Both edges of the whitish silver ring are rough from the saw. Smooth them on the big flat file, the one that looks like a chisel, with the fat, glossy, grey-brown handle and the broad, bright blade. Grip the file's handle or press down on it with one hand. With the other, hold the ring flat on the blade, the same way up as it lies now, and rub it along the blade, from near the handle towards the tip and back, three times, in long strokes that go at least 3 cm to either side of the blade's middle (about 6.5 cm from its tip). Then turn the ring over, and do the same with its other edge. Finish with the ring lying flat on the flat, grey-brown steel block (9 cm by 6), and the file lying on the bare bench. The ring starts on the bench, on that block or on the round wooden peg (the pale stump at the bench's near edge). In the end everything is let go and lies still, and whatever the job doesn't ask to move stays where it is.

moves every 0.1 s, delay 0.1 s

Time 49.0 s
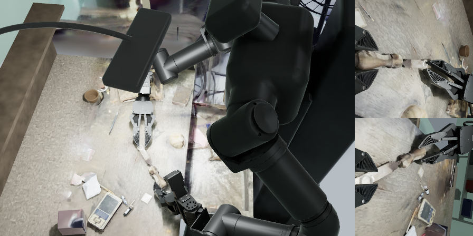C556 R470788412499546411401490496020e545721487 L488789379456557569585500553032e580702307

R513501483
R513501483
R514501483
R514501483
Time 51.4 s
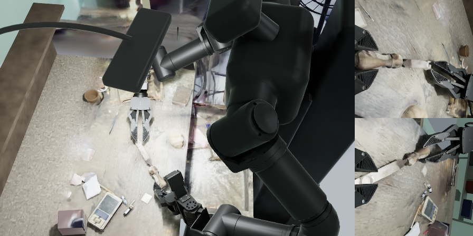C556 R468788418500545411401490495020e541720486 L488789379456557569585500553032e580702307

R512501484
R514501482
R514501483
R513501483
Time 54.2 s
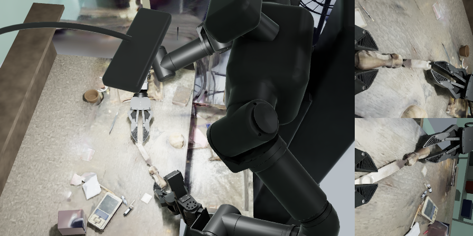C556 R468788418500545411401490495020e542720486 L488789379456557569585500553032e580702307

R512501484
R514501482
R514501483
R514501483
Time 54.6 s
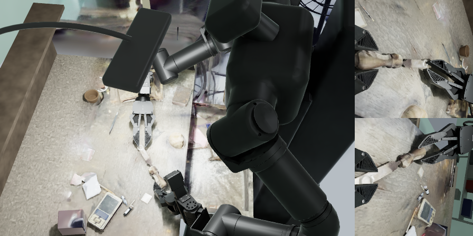C556 R470788412499546411401490496020e545721487 L488789379456558569585500553032e580702307

R513501483
R513501483
R513501483
R514501483
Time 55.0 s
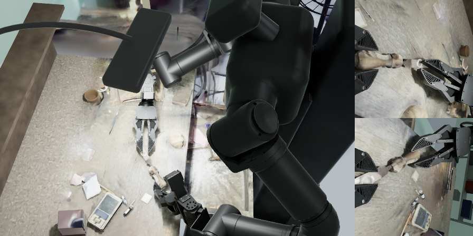C556 R474787405499545411401490496020e549723487 L488789379456558569585500553032e580702307

R514501483
R513502485
R511502487
R508502492
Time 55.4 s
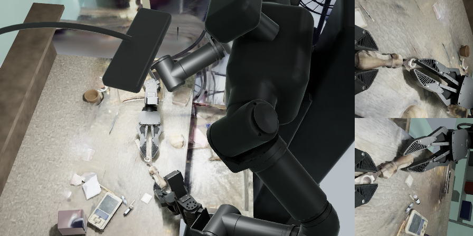C556 R477787400500545411401490495020e551723487 L488789379456558569585500553032e580702307

R507493497
R506484501
R503485501
R499491499
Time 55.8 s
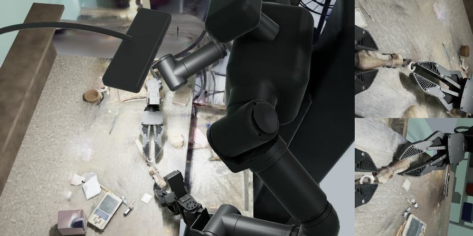C556 R479784400501546411401491495020e553723488 L488789378456558569585500553032e580702307

R499497498
R499497498
R499497498
R499496498
R499497498
R499497499
R500498499
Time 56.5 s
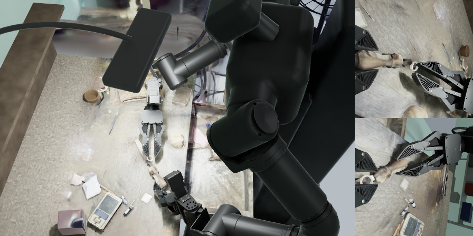C556 R479783400501546411401491495020e554723489 L488789378456558569585500553032e580702307

hold
hold
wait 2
R505495514500502500490 L499500500500500500514
R510491527501505499490 L499500500500500500514
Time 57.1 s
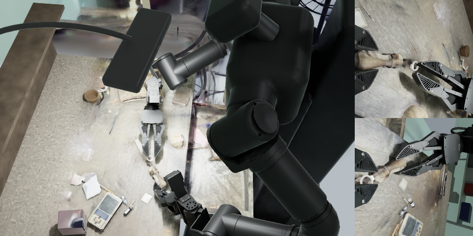C556 R480782400500545411401491495020e555723490 L488790378456558569585500553032e580702307

R509494528502506499490 L499500500500500500513
R511494527501505499490 L499498501501500501506
R513493530501506498490 L499498501
R511496529502505498490
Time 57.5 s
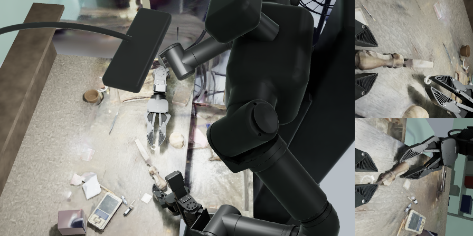C556 R484778412493547412400492504020e564719499 L489790378456558569585500553045e581702307

R512498528502505499490 L500491498
R513499531501506499490 L502482495
R514502532502505498490 L505482493
R514502531502505498490 L508480490
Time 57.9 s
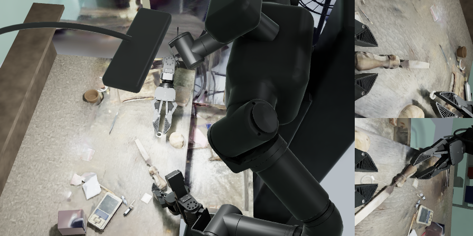C556 R488778424488548413401494511020e573713506 L489785377456557569584500554045e583698305

R513501533501506498490 L509475487
R513502532502505498490 L509476487
R513502532502505499490 L510475485
R514501533501505499490 L512472482
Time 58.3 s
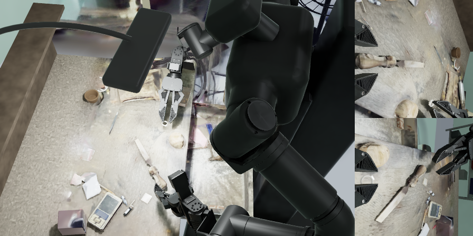C556 R492777434483550415402495517020e579708511 L492776373456557569584500554045e586691303

R514503532502505498490 L511473482
R513504533502506498490 L507486489
R514502534502506498490 L503496496
R514503532502505498490
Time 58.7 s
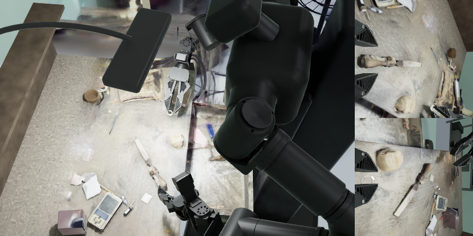C556 R498777448476551418404497526020e585699517 L495769367456558569584500553045e590683301

R514503532502505498490e513483508
R515503534502506498490e513482507
R514503533502506498490
R513507530502505498490
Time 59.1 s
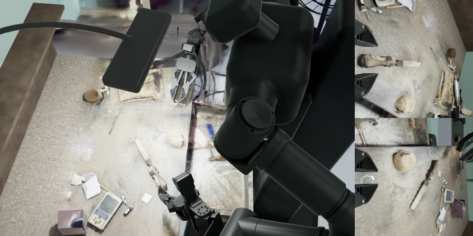C556 R502777459471553420405498532020e589693520 L495769367456557569584500554045e590682301

R511509526502505498490
R510509522501505498490
R506506513501503499490
R505507511501503499490
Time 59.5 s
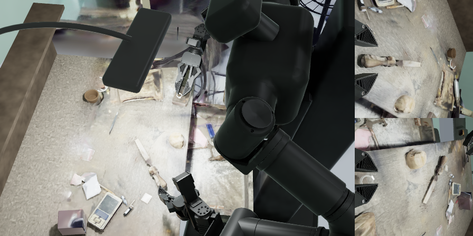C556 R506780468467555423408499539020e591689521 L495768367456557569584500554045e590682301

R504507511501503499490
R505508511501503499490
R503507509501503499490
R503506507
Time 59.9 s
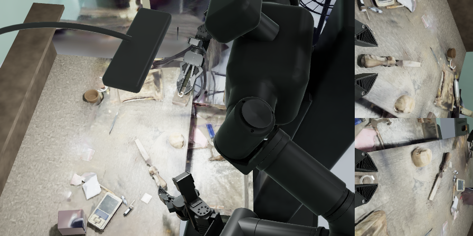C556 R507782472464556425410500543020e592689521 L495768367456557569584500554045e590682301

R503505506501502499490
R502504505
R502504503
R501506502
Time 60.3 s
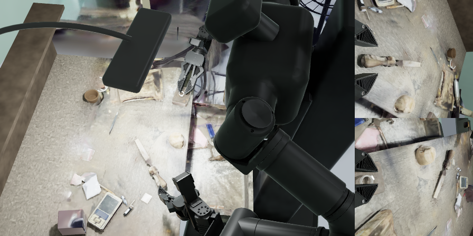C556 R508784473464557426410500544020e592689521 L495768367456557569584500554045e590682301

R500506500
R500504500
hold
hold
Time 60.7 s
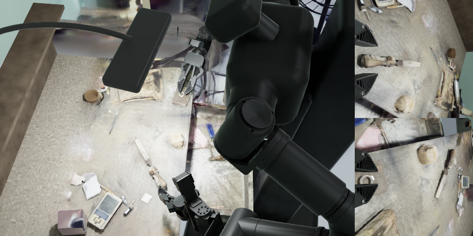C556 R508785473463557426410500544020e592690520 L495768367456557569584500554045e590682301

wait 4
R500500500500500500521
R500500500500500500521
R500500500500500500518
R500500500500500500507
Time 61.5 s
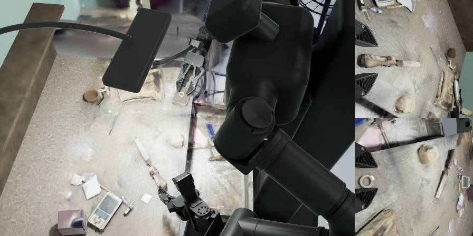C556 R508785473464557426410500544035e592690520 L495768367456557569584500554045e590682301

hold
hold
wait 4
R500491500
R501481501
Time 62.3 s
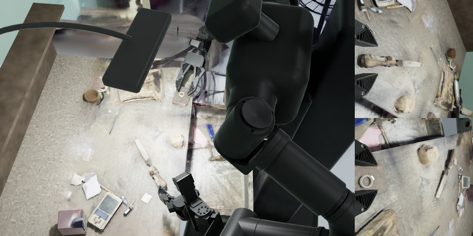C556 R508785473463557426410500544039e592689521 L495768367456557569584500554045e590682301

R504472508
R508469513
R511467519
R514465522
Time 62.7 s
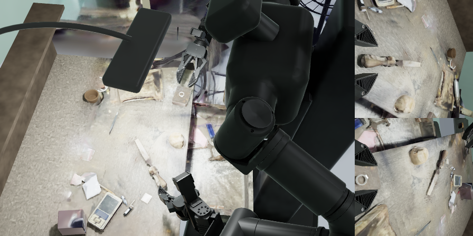C556 R509773477462556426411499545039e590677526 L495768367456557569584500554045e590682301

R511481514
R508497503
R504501498
hold
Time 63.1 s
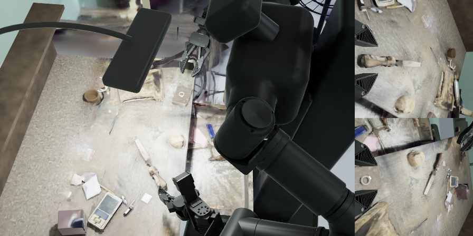C556 R512767481463557426410500544039e584663531 L495768367456557569584500554045e590682301

hold
hold
hold
hold
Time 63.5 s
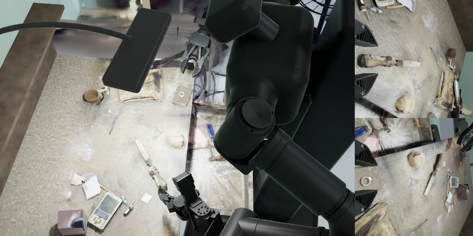C556 R512766481464557426410500544039e583663531 L495768367456557569584500554045e590682301

hold
hold
hold
hold
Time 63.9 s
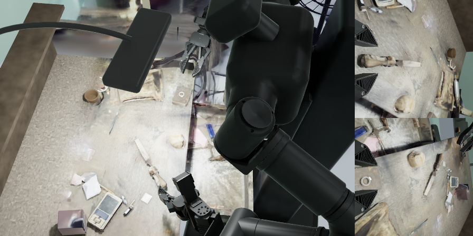C556 R512766481464557426410500544039e583663531 L495768367456557569584500554045e590682301

hold
hold
hold
hold
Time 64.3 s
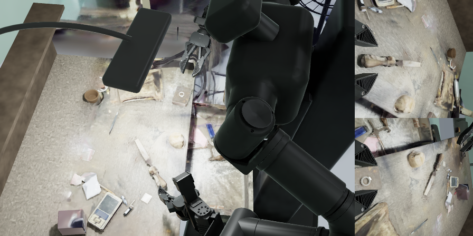C556 R512766481464557426410500544039e583663531 L495768367456557569584500554045e590682301

done
